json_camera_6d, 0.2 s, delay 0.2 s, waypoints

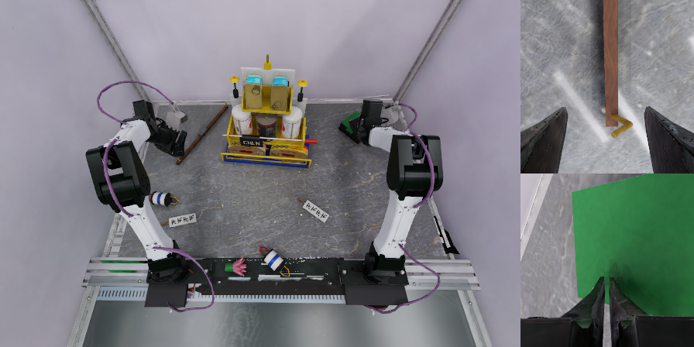R 386 -201 1006, 30 -38 88, 50 84 20, 0. L -328 -94 972, 30 3 95, 85 44 -28, 56. Camera 857, -3 -49 -87
{"right": {"position": [0.386, -0.201, 1.006], "rotation": [0.814, -0.378, -0.440, 0.499, 0.843, 0.199], "gripper": 0.000}, "left": {"position": [-0.328, -0.094, 0.972], "rotation": [0.429, -0.897, -0.103, 0.853, 0.440, -0.280], "gripper": 0.056}}

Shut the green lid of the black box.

{"right": {"position": [0.382, -0.189, 0.995], "rotation": [0.816, -0.393, -0.424, 0.497, 0.852, 0.167], "gripper": 0.000}, "left": {"position": [-0.328, -0.094, 0.972], "rotation": [0.426, -0.899, -0.103, 0.855, 0.437, -0.279], "gripper": 0.056}}
